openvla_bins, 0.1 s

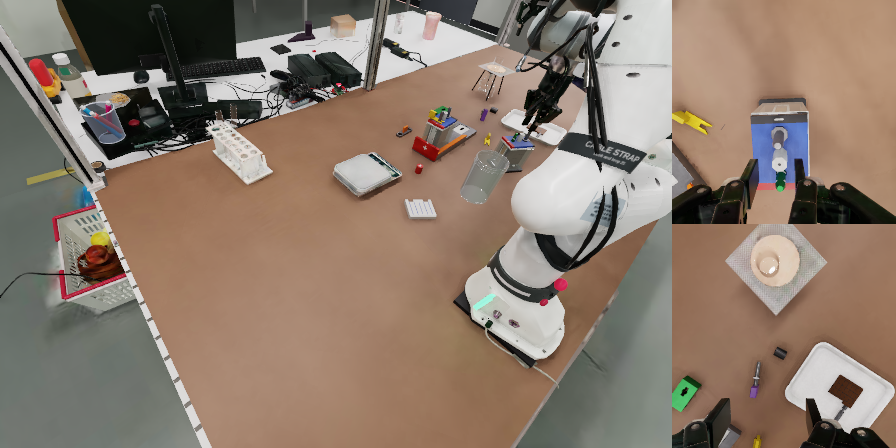R 735 -727 1202, -8 66 75, 98 18 -5, 66. L 636 -326 1029, -8 66 74, 20 74 -64, 34. Camera 672, 8 -66 -75

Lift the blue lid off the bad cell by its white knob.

128 128 128 128 128 128 191 128 128 128 128 128 128 97
